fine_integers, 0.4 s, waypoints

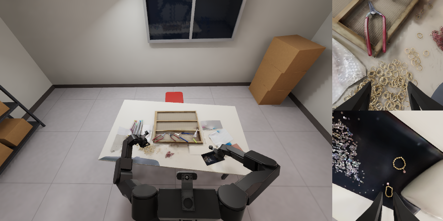R 401 -340 20, 0 1 -100, 76 -64 -1, 14. L 516 282 97, 26 -55 -79, -83 -55 11, 49. Camera -122 73 1216, 68 3 -74, 1 -100 -3
40058,-34010,1957,-28396,-13212,-59,1390,51616,28171,9705,23612,-12060,7180,4938

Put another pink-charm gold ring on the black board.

42292,-28097,5615,-27869,-14422,-320,2602,51614,28197,9694,23607,-12078,7165,4985
